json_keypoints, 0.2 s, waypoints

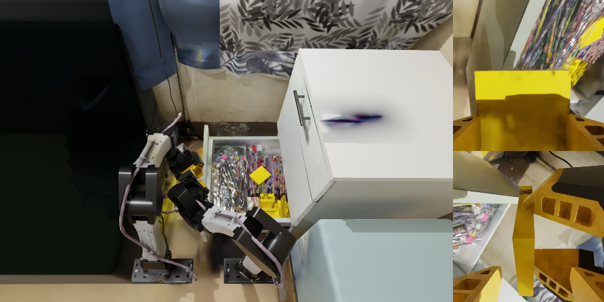R 304 55 454, 90 4 -43, 33 57 75, 51. L 345 67 429, -5 -49 -87, 42 -80 43, 59. Camera -117 -44 1299, 54 -2 -84, 0 -100 2
{"right": {"points": [195.6, 50.5, 504.7, 292.4, 35.1, 427.0, 315.6, 75.6, 480.1]}, "left": {"points": [351.7, 126.5, 533.6, 362.0, 35.7, 446.3, 328.8, 99.2, 412.3]}}

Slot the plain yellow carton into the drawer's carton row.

{"right": {"points": [198.3, 50.1, 496.9, 292.8, 33.3, 416.7, 317.7, 75.1, 468.8]}, "left": {"points": [351.7, 126.3, 533.6, 359.6, 40.4, 443.6, 331.3, 94.4, 414.9]}}
